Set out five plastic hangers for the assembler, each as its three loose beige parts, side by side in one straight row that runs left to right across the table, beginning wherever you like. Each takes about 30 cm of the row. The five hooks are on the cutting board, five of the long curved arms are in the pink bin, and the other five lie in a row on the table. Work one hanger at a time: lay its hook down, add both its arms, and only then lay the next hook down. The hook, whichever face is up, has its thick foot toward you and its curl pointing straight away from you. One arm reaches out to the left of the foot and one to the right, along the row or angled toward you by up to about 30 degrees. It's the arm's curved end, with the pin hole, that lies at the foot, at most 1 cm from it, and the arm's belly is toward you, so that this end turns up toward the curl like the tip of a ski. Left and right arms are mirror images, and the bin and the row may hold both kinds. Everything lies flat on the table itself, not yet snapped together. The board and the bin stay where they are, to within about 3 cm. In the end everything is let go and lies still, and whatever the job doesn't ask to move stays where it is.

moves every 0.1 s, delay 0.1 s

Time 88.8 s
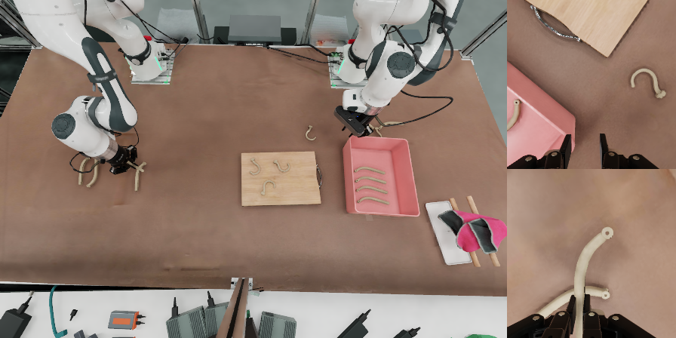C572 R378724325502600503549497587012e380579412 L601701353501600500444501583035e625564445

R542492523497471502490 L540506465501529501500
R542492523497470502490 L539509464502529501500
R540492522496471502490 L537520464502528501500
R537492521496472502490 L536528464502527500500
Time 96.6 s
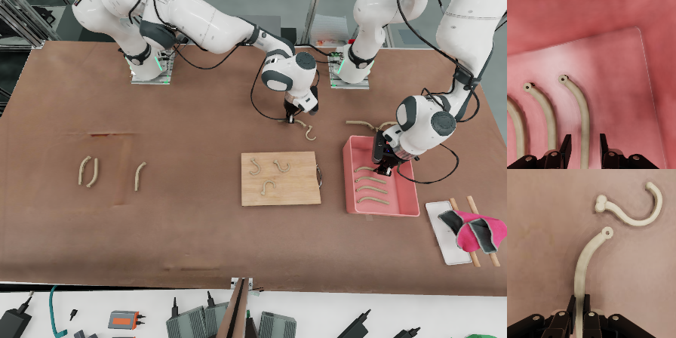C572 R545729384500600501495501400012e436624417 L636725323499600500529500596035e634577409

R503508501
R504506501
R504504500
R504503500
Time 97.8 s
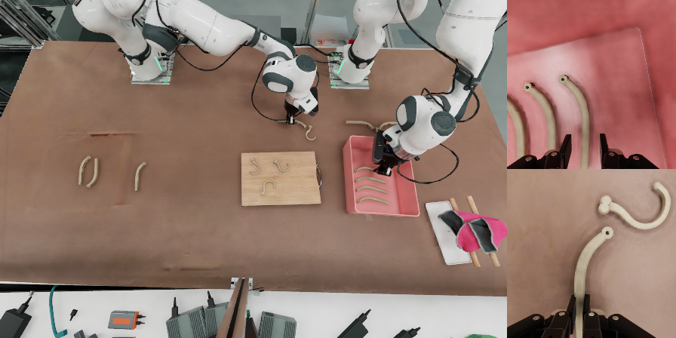C572 R546732384500600501497501400012e437626417 L636725323499600500529500596035e634577409

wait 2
R502500501 L498504500
R505500501 L496507501500501500500
R507502501 L496510501
R508503501 L496513501
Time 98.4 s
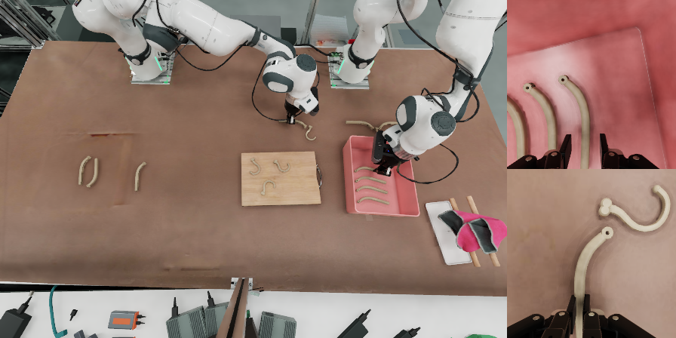C572 R547731385500600501497501400012e437627418 L636725323499600500530500596035e633577409

R505504501 L497513501
R502504501 L498516501
R499504500 L499517500
R498502500 L499518499
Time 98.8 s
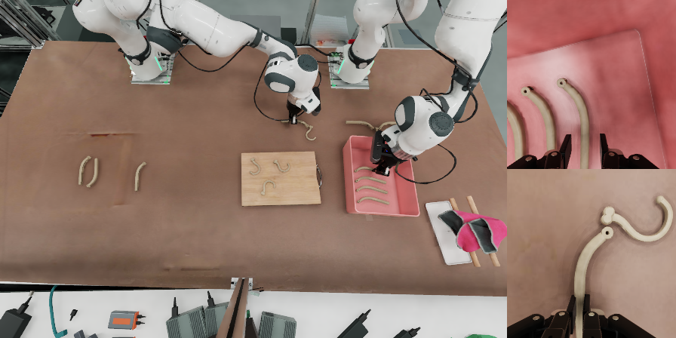C572 R549732385502600500497500400012e438630418 L635726324499600501530499595035e633578408

R497501500 L499518498
R496500500 L500516497
R496500500 L500515496
R496500500 L500513496
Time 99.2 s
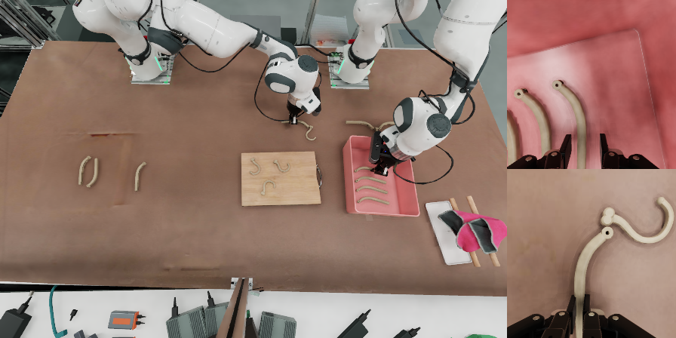C572 R550733385502600500497500400012e438630419 L635728325499600502530499595035e633578407

R496500500 L500511495
R496500500 L500511495
R498500501 L500510495
L500510495
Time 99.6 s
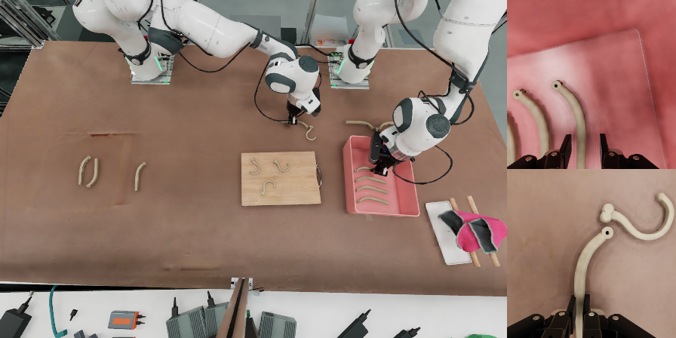C572 R549733385500600500497500400012e438631419 L635729325499600501530499595035e633579407

L500510496
L501507498
L501504498
L501500498
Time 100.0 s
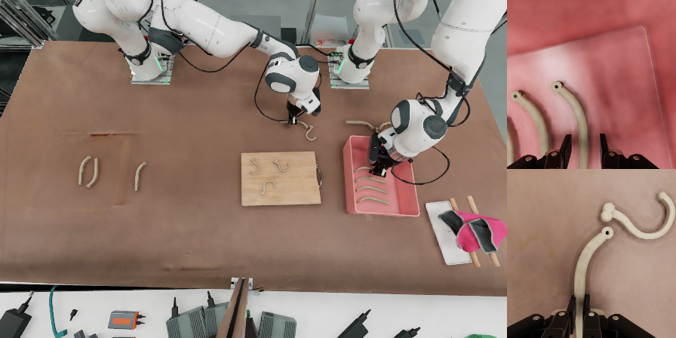C572 R548733385500600500497500400012e439631419 L635732324499600500530500595035e634580405

L501498498
L501497498
L501498499
L501498500
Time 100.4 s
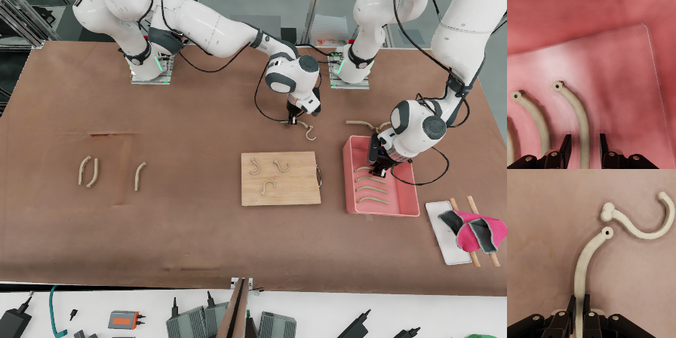C572 R548733385500600500497500400012e439631419 L635732323499600500531500595035e634580405

hold
hold
hold
hold
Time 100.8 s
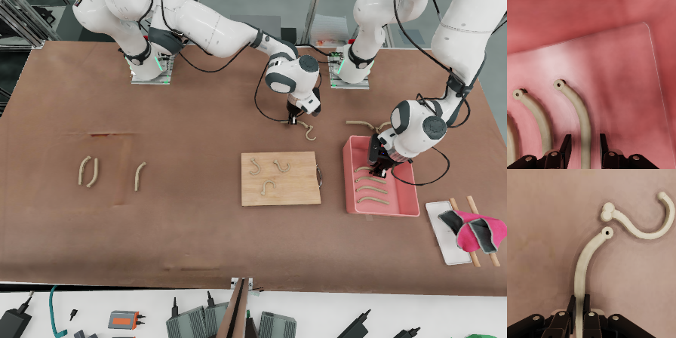C572 R548733385500600500497500400012e439631419 L635732323499600500530501595035e634580405

hold
R501499500
hold
R502499500
R502499501
R502499501
R502499502
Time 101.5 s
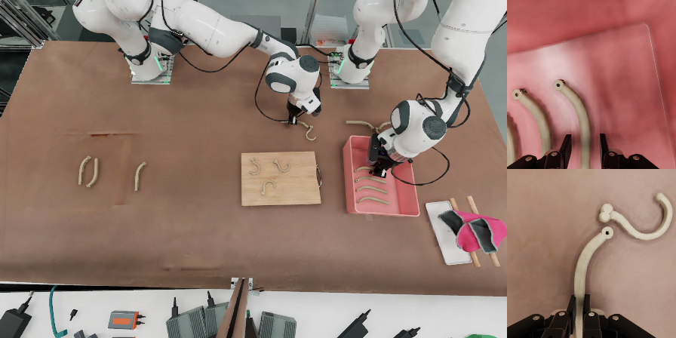C572 R549733384500600500497500400012e439631419 L635732323499600500530500595035e634580405

R502499501
hold
hold
hold
